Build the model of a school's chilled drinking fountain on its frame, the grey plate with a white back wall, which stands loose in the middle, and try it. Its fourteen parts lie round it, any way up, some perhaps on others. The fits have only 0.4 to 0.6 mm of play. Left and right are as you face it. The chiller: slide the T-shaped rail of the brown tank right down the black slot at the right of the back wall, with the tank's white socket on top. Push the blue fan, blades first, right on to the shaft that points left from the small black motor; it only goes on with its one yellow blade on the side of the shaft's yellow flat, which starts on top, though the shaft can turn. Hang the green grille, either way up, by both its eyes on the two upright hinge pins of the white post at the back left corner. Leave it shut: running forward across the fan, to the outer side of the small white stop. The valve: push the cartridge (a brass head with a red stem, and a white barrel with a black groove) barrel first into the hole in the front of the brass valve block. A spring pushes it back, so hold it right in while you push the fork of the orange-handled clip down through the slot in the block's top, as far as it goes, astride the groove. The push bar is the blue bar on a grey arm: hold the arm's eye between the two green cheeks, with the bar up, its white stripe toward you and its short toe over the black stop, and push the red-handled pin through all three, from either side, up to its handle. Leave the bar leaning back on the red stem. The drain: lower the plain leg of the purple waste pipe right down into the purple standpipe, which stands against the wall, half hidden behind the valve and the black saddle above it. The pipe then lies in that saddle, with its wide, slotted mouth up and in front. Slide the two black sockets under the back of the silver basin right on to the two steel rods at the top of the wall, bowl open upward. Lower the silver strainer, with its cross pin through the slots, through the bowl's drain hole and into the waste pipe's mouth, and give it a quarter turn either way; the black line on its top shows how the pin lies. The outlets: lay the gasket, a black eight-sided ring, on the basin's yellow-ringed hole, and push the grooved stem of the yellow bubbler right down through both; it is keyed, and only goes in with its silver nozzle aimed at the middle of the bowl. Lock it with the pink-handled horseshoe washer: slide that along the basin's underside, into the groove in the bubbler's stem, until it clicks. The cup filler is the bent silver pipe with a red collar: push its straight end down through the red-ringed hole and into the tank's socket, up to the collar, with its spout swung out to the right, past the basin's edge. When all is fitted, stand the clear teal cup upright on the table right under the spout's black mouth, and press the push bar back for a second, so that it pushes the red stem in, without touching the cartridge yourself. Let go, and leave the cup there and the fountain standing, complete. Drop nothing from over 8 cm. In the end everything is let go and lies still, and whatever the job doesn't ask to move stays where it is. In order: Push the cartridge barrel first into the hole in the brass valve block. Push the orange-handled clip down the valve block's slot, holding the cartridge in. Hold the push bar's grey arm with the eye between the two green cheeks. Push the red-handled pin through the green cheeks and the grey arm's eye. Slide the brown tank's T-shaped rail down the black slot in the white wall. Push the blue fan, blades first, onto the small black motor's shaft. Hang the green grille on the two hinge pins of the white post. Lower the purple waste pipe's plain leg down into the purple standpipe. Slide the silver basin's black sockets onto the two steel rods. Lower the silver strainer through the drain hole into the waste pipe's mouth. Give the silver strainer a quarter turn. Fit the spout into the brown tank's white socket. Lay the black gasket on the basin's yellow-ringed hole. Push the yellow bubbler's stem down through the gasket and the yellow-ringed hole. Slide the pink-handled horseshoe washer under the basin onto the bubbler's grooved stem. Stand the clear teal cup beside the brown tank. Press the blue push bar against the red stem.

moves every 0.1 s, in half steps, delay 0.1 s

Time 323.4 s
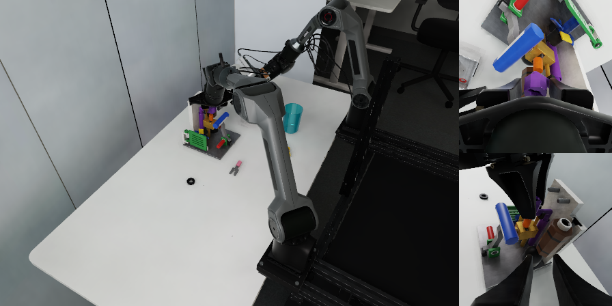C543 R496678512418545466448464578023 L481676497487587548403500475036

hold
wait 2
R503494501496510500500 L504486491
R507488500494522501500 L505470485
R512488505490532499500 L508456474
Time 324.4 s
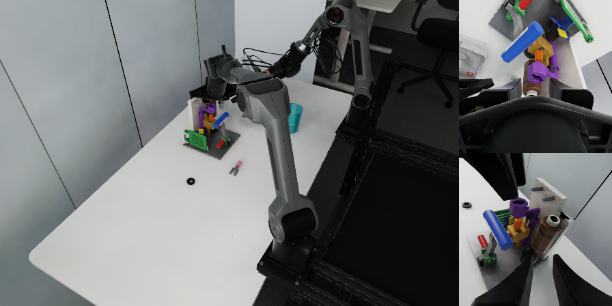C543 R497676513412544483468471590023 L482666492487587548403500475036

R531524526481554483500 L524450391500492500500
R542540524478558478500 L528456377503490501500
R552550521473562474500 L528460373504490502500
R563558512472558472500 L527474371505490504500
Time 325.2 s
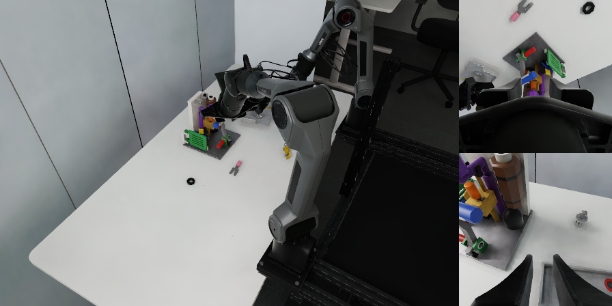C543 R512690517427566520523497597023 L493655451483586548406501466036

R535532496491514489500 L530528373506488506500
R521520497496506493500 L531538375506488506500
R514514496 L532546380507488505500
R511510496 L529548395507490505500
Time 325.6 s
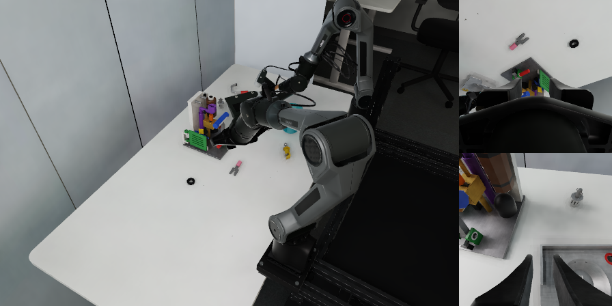C543 R516693516432570523532500595023 L500660429479584549408501460036

R510510497 L525548409505492504500
R510508497 L517540434505494504500
R511508498 L513532451505496504500
R508506498 L505518474
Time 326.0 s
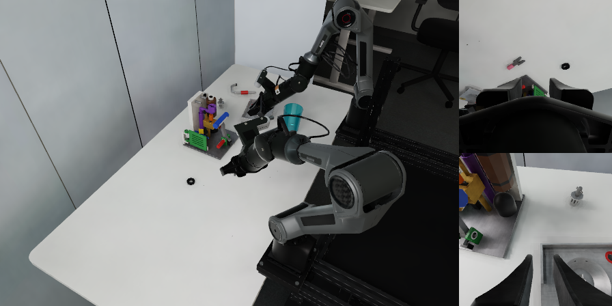C543 R516694516433571523532500595023 L504667414476583550410501455036

R506504499 L500508488
R504502500
hold
hold
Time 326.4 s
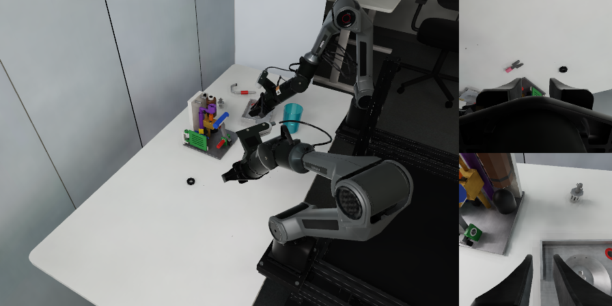C543 R517694516434571522532500595023 L505669412475582551411501455036

hold
hold
hold
hold
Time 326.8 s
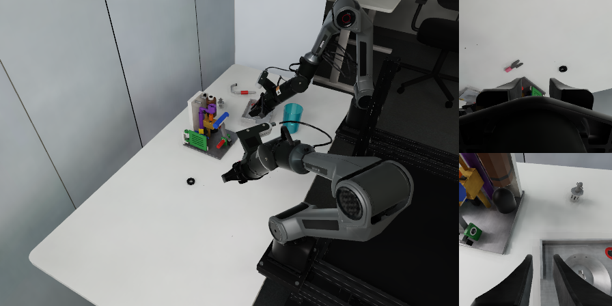C543 R517694516434571522532500595023 L505669412474582551411500455036

hold
hold
R492514502
R488526503
R483530503
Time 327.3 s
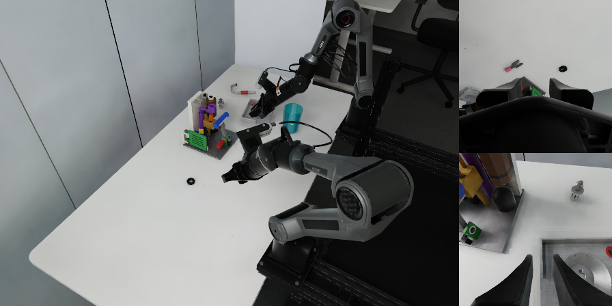C543 R518696516435573522532500595023 L505669412474582551411500455036

R477516504500500507500
R474508506501500509500
R475504508501500509500
R476504510501500509500
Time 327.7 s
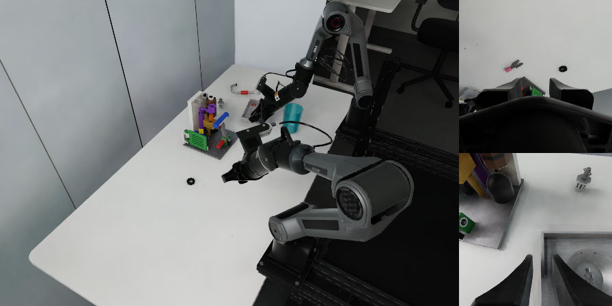C543 R517701516436573522531499595023 L505669412474582551411500455036

R477504509501502509500
R477504509500502507500
R476504507501500506500
R479502508501500506500
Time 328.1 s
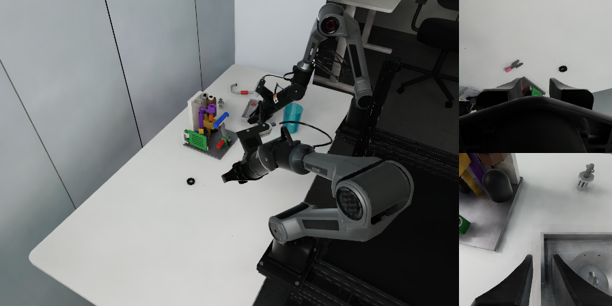C543 R516704516435573522531499595023 L505669412474582551411500455036

R481498507501500506500
R482494506500502507500
R482492506500502507477
R483490507500502507477
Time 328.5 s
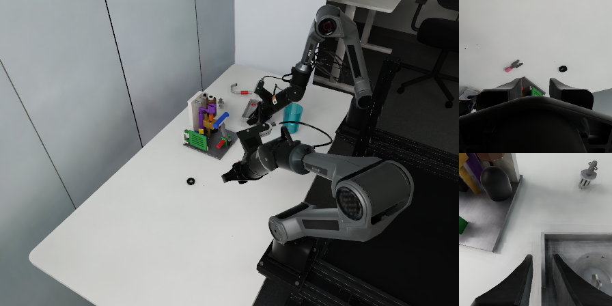C543 R516705516435573522531499595016 L505669412474582551411500455036

R485490506501500506491
R487490505501500506500
R489492504
R490492503
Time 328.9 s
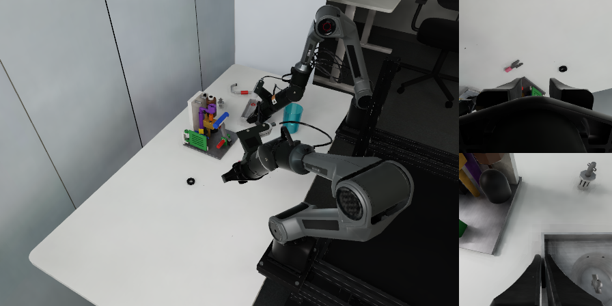C543 R515705517435573522532500595004 L505669412474582551411500455036

R492494502
R496494500
R498496501
R498496501
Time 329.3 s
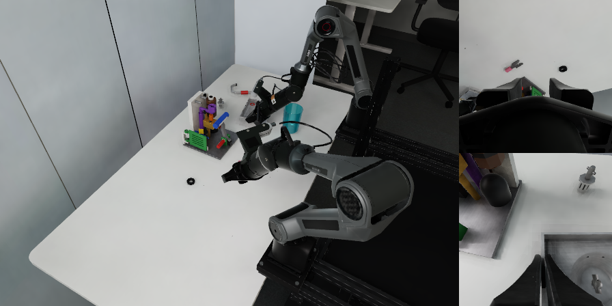C543 R514704517434572522532501595004 L505669412474582551411500455036

hold
R500482500
R503468501
R503462498
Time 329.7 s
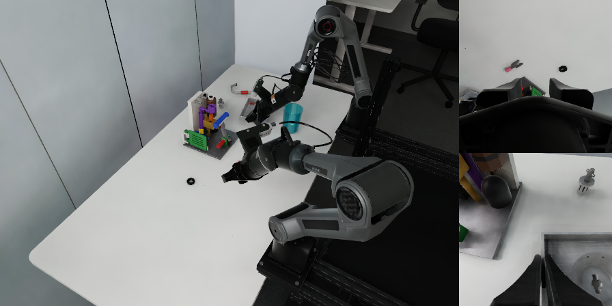C543 R514703517433571522532501595004 L505669412474582551411500455036

R506468499
R509470495497500495497
R509468492497500495497
R505460488494498494497
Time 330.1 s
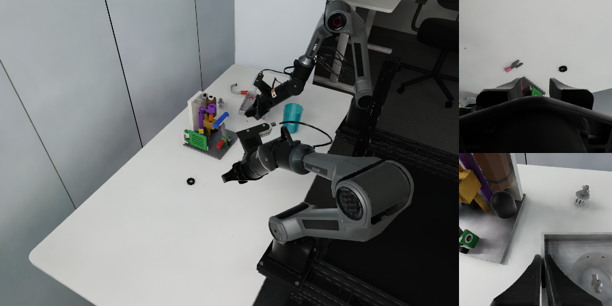C543 R513696517432570521531501595004 L505669412474582551411500455036

R498454485493496495497
R488450479487496494497
R480446474484498493497
R475444468480500493497
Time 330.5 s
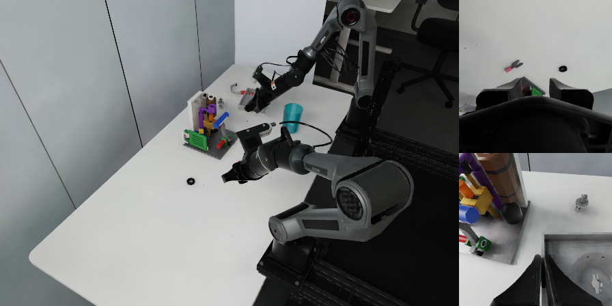C543 R512689515433572518530505595004 L505669412474582551411500455036

R474446467477502493497
R475448466473506490497
R475450466472508488497
R480452465472510488497
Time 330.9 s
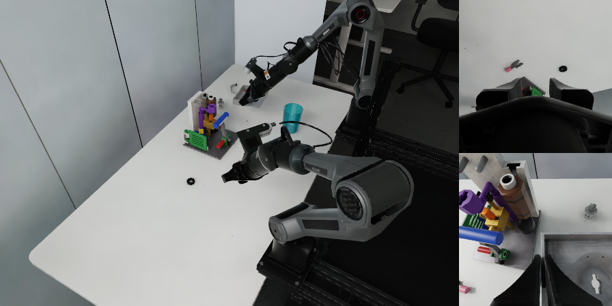C543 R507680512436576511533515593004 L505669412474582551411500455036

R484454465472512488497
R489458465471514487497
R492458463471516487497
R497460460469520486497
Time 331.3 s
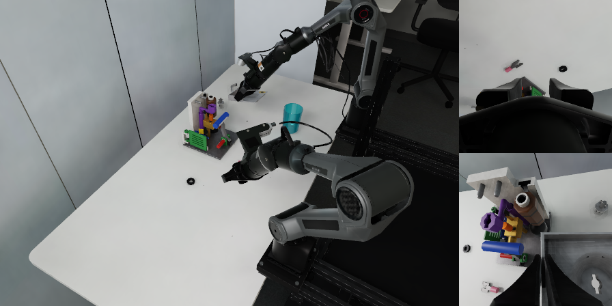C543 R503673508441580504542527587004 L505669412474582551411500455036

R502462455467522482497
R507468452466524481497
R512474449466524481497
R517484446466526478497
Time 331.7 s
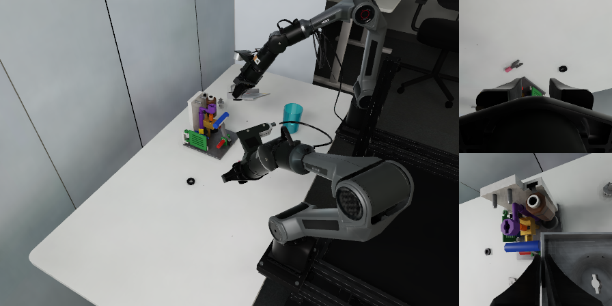C543 R501667502447584498555537575004 L505669412474582551411500455036

R521492444465528476497
R524502437463532473497
R528514433460536470497
R536532423457542462497
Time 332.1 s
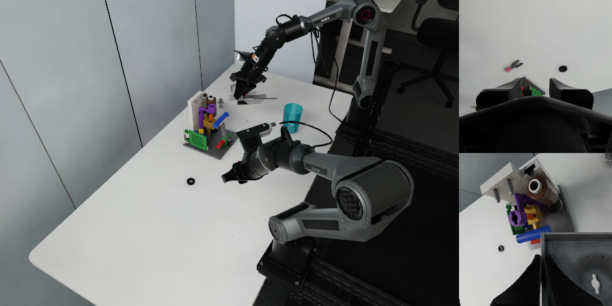C543 R503664495454588492570542558004 L505669412474582551411500455036

R543546415456546456497
R544558412460550452497
R545566411464550450497
R541562420471546454497
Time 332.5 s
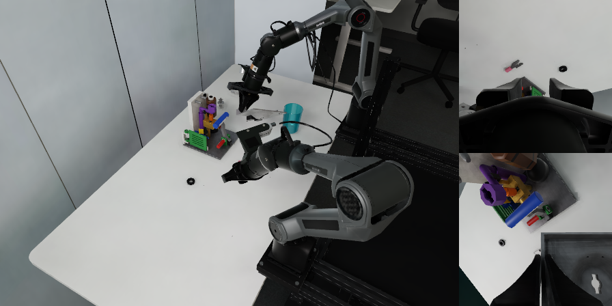C543 R507671484468593483589535530004 L505669412474582551411500455036

R538554429478542458497
R530536445483532463497
R528522456487526470497
R526512469491516477497 L507490512497508499500
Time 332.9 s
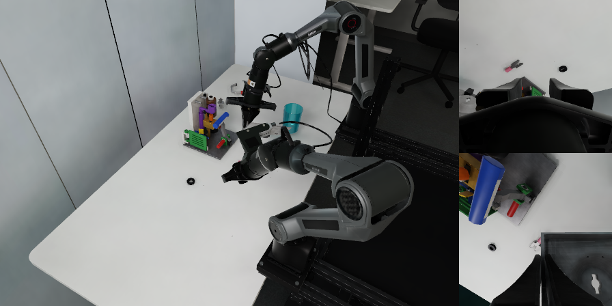C543 R509679475480596480597521507004 L505669412474582551411500455036

R525506479493508483497 L515478526496514500500
R523504484495502487497 L522464542491522501500
R521504485496502489497 L529458553489526502500
R520504486496502489497 L533462560485526502495
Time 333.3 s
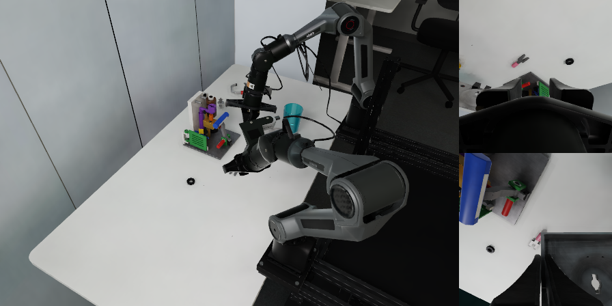C543 R510679474483596479598518503004 L507664417477582553407498463036

R520504486496502489497 L536464565483526503495
R518502487497500490497 L540470572484524505494
R511502491499500494497 L543476574484522505500
R507502496 L548486578484520505495
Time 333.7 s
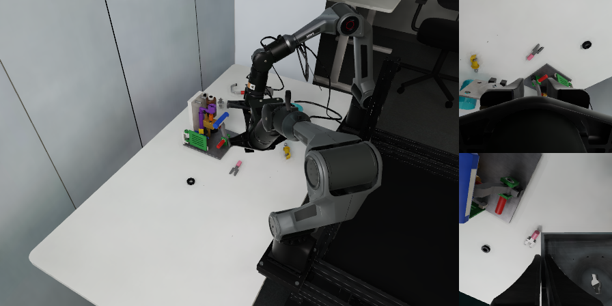C543 R512679472486597478599514502004 L512658428483585550403494478029

L552490581485518506500
L561500585487516505495
L567508586487512505500
L572520583487510505500
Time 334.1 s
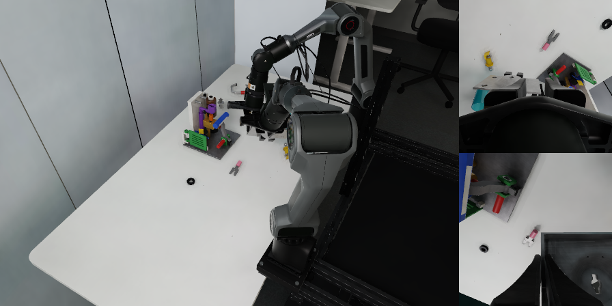C543 R512679472487597478599514502004 L521657443486588545401489490024

L571526579489508504500
L566532566491506505500
L560534555491504505500
L554534545493502504500
